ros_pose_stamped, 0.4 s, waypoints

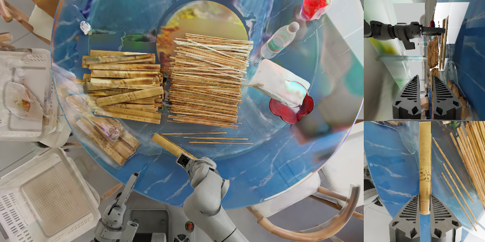R 544 -251 64, 0 1 -100, 84 -55 -1, 32. L 511 -11 149, 90 -43 0, 0 0 -100, 46. Camera 667 -175 1007, 6 -1 -100, 1 -100 1
right_pose: {position: {x: 0.5444, y: -0.2506, z: 0.0638}, orientation: {x: -0.880, y: -0.476, z: 0.001, w: 0.004}}
right_gripper: {position: 0.0319}
left_pose: {position: {x: 0.5105, y: -0.0109, z: 0.1488}, orientation: {x: -0.377, y: 0.599, z: -0.597, w: 0.377}}
left_gripper: {position: 0.0456}

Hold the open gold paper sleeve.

right_pose: {position: {x: 0.5466, y: -0.2080, z: 0.1196}, orientation: {x: -0.850, y: -0.526, z: 0.000, w: 0.002}}
right_gripper: {position: 0.0304}
